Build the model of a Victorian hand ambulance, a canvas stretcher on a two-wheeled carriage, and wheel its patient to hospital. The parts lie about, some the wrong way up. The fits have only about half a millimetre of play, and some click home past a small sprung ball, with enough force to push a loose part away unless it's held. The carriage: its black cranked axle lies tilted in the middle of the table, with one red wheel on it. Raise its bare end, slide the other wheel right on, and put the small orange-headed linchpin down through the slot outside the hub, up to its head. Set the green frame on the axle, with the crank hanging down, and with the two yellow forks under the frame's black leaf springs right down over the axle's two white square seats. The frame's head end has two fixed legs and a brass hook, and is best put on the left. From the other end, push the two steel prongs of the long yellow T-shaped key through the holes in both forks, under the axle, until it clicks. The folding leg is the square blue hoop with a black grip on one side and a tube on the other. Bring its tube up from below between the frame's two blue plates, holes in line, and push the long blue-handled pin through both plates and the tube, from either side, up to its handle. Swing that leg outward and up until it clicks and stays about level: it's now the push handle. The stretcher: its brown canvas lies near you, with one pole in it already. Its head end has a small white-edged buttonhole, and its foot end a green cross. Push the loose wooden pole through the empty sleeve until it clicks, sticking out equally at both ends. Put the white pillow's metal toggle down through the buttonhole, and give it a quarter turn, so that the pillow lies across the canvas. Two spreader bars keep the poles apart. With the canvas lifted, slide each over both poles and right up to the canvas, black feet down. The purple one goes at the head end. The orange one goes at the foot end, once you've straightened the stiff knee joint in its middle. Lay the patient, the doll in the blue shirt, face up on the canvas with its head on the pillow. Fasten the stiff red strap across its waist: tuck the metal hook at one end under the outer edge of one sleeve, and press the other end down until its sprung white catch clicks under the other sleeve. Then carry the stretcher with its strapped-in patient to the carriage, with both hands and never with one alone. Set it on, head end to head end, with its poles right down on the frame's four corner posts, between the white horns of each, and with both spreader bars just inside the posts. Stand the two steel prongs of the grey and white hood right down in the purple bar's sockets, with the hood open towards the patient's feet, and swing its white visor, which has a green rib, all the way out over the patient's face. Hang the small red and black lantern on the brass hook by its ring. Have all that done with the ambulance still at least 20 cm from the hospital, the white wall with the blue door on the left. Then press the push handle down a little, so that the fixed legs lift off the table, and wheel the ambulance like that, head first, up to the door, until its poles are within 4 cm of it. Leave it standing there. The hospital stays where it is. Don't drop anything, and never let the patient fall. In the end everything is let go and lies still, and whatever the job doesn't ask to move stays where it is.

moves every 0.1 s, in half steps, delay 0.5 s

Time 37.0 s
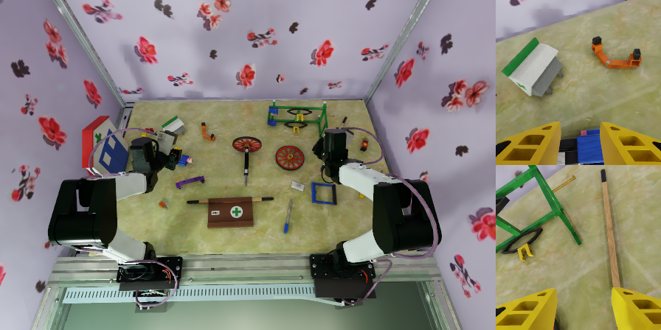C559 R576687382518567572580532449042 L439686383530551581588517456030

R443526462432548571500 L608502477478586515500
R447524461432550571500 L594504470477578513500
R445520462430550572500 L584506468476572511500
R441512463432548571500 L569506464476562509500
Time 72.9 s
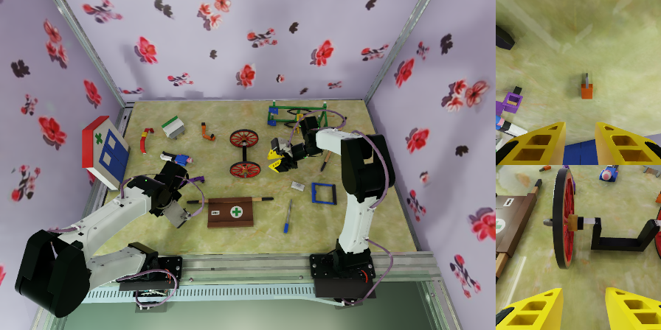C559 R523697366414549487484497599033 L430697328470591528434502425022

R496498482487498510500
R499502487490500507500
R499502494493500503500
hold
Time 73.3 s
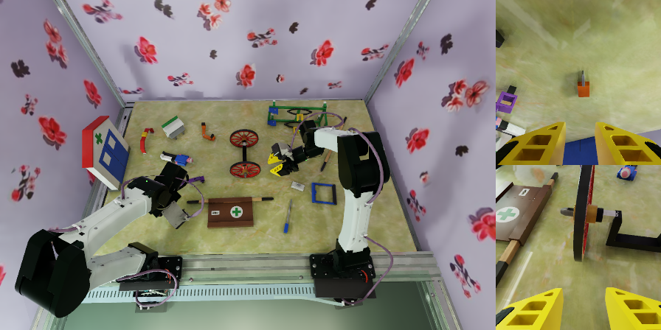C559 R523697364413547484479496598033 L430697328469590529434501425022

hold
hold
hold
hold
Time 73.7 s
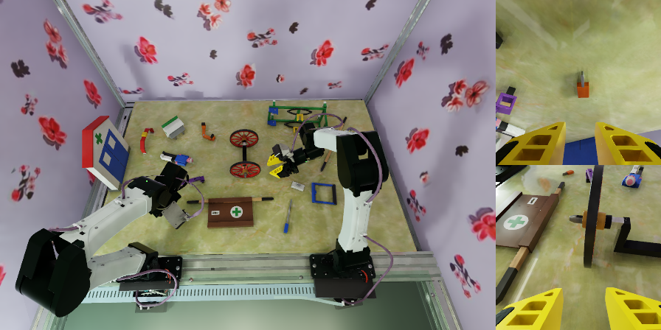C559 R523696361412543481478499598033 L429697328469591529434501425022

L498500501499484494513
L496502502499468489513
L495500504502442479507
L495494509503422472500
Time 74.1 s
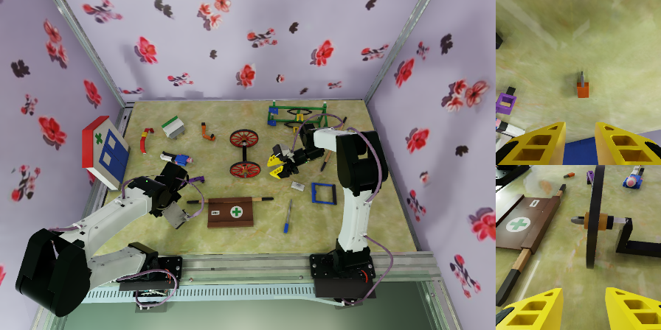C559 R523697361411542480478500598033 L429697328469591528434500425022

L497488512505408467500
L498490510505404467500
L499492503503400468500
L499494498501400469500
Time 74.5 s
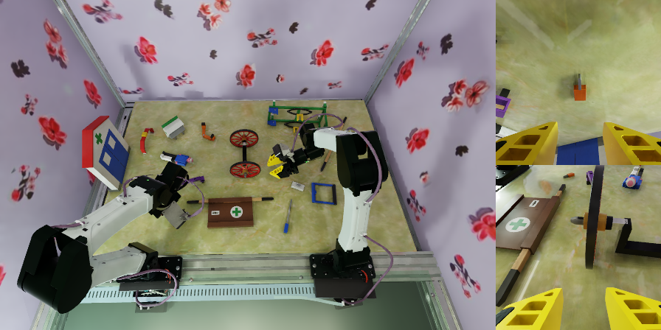C559 R523697361411542480478500598033 L428699328467591524441500419035

L500492500500398471500
L500492500498396472500
L502490499495396476500
L502490499495394476500
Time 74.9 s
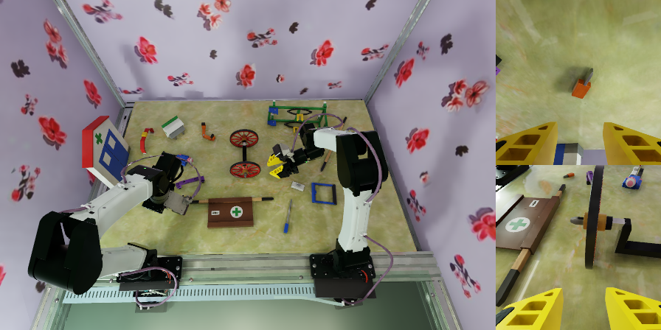C559 R523696361411542480478500598033 L426699330471595511488508401035

L504490498494394478500
L504490498493394479500
L504490498489394481500
L504490498489394481500
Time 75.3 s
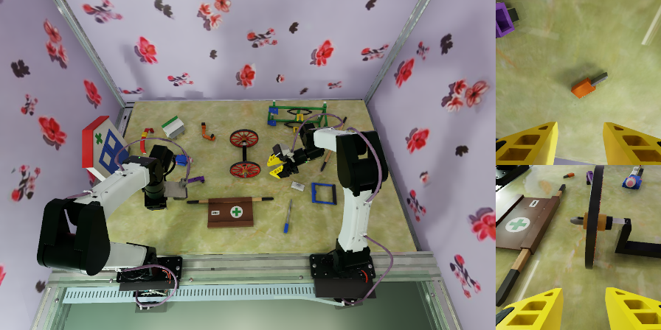C559 R523696361411542480478500598033 L423699332478598500536508407035

L504490498486394484500
L505488497484394485500
L506488499483394486500
L506486499483392486500
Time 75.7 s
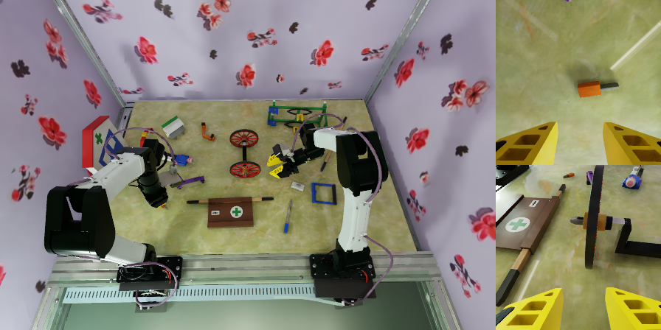C559 R523697361412542480478500598033 L422699333488599489577502436035

L506486499479392488500
L507486501477392489500
L507486501475394489500
L507486501473394488500
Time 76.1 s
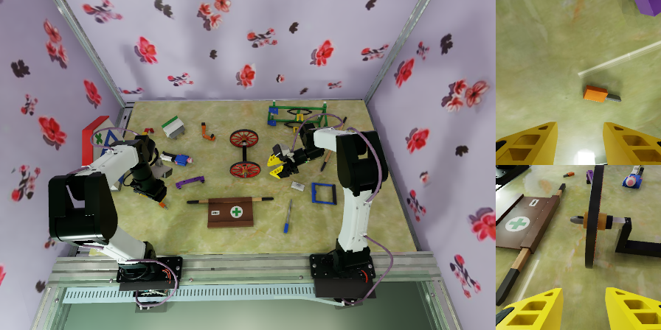C559 R523697361412543480478500598033 L420700333500598482598496480035

L507484501471396489500
L507484501471400489500
L509482500473416490500
L511482499475430489500
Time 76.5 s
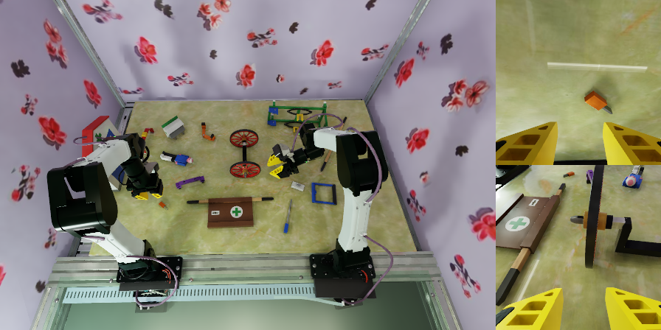C559 R523697361412543480478500598033 L419700334511597478597494523035

L513482499481452491500
L514482496487470491500
L513482494490480492500
L511484495491486491500
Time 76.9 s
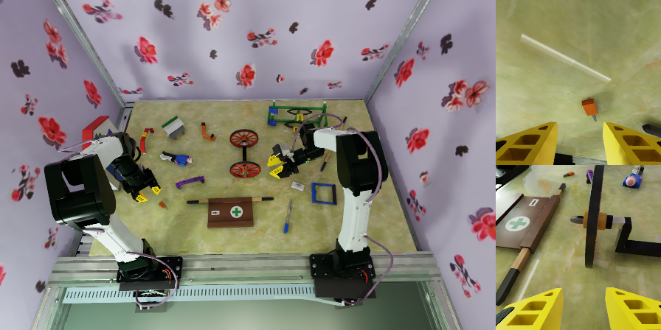C559 R523697361412543480478500598033 L417701335524594476577497564035

L509484496492488493500
L509484496492490493500
L508486494493492494500
L506492495496496495500
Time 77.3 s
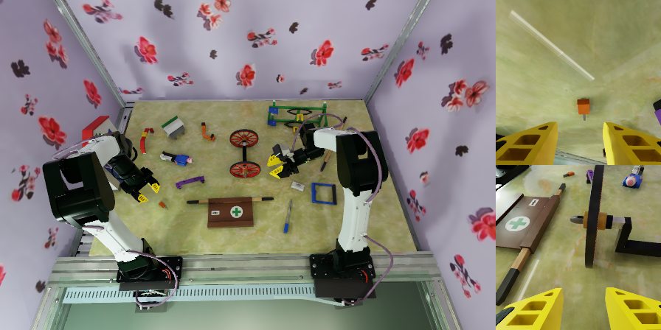C559 R523697361412543480478500598033 L418700336528593476566500575035

L504496494
hold
hold
hold
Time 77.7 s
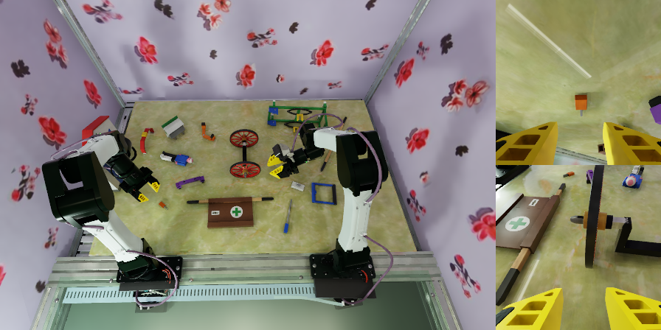C559 R523697361412543480478500598033 L418699336531592476563500578035

hold
L507520497500500500500
L516534491
L520544486500498500500
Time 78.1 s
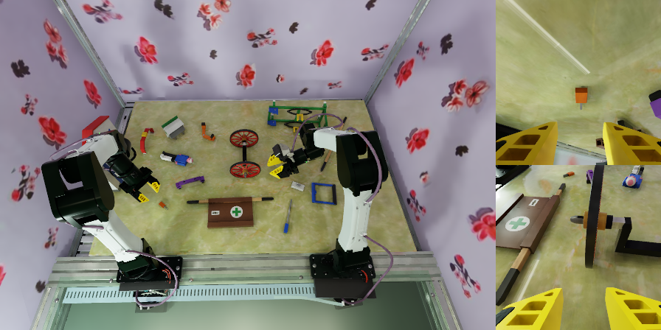C559 R523697361412543480478500598033 L419698335533591474562500579035

L517540490
L515536500
L514534502
L515536500
L513532499
L512530501
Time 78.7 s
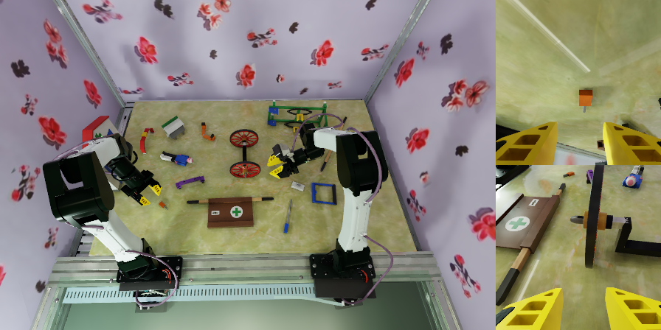C559 R523697361412543480478500598033 L421702332534590473560502580035

L511530499
L512530497
L514530496
L511526499
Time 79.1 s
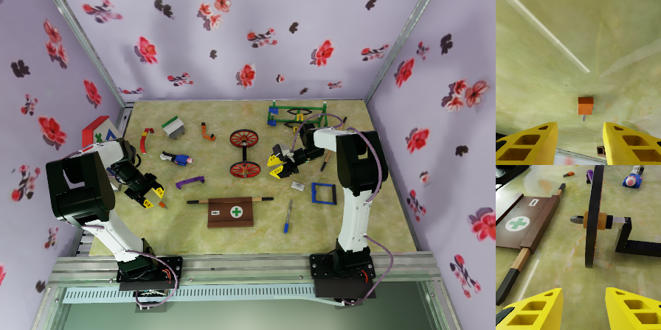C559 R523697361412543480478500598033 L422705332534590473560501580035

L509520500
L507516501
L506514499
L506514499
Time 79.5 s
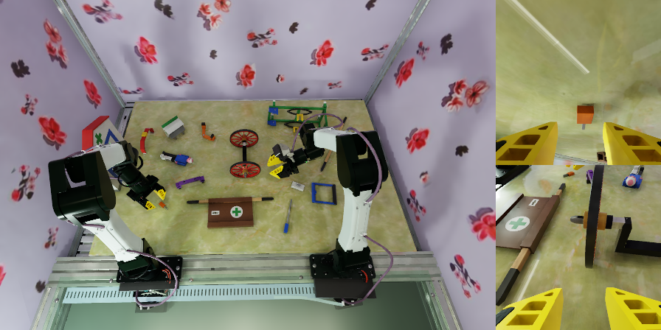C559 R523697361412543480478500598033 L423707331534590474560501580035

L507514497
L506510499
L503506501
hold
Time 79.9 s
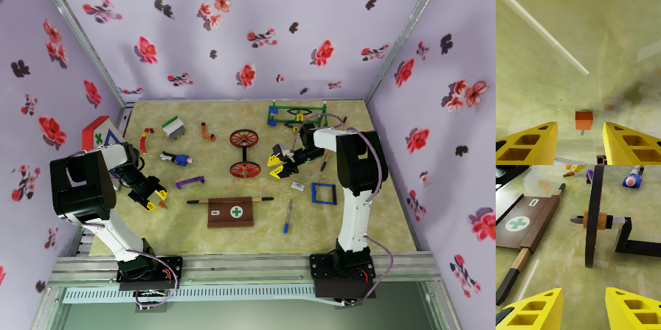C559 R523697361412543480478500598033 L423708331533591474560501580035

hold
hold
hold
hold
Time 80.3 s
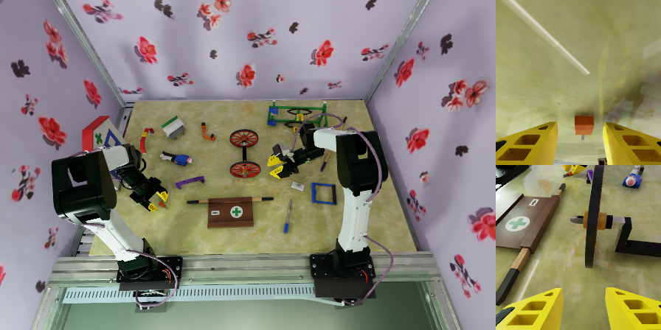C559 R523697361412543480478500598033 L424710331533591475561500580035

L501500497499500498465
L501500497499500498465
L499500498499500498485
L500500500499500498488
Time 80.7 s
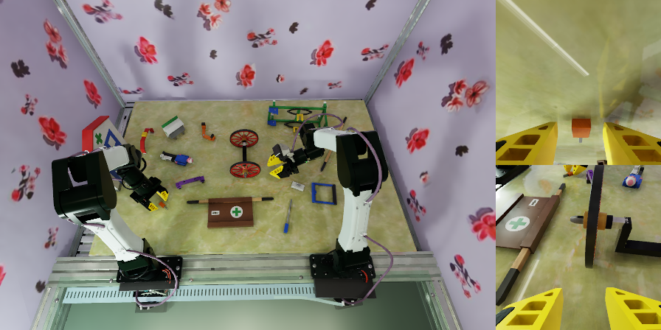C559 R523697361412543480478500598033 L424710331533591475561500580035

L500500500500500500488
L500498500500500500488
hold
hold
